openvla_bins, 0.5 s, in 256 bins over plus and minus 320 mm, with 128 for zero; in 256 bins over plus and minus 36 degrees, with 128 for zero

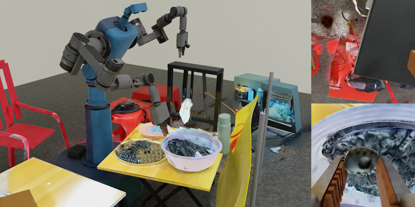R 51 151 1748, 28 95 14, 37 -24 90, 21. L 178 -336 2333, -2 94 34, -34 31 -89, 68. Camera 895, 0 -94 -34

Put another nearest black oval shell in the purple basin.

132 133 129 128 128 128 66 128 128 128 128 128 128 255
